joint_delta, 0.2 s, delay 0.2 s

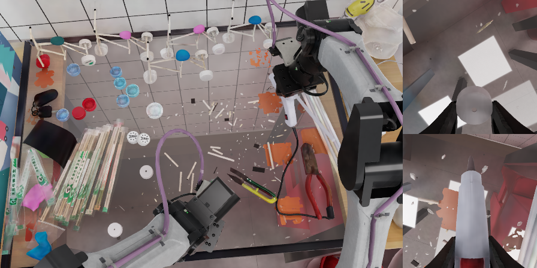R joints 0 131 108 -60 -9 -15, 471 -203 61, 11 16 -98, 27 -95 -12, 24. L joints -51 93 41 -26 -4 -20, 187 22 15, 19 -11 -98, -50 -87 0, 28. Camera 56 28 853, 38 -3 -93, -8 -100 0

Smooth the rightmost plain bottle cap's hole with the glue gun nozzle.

R497497486519521512486 L500500500498499500494
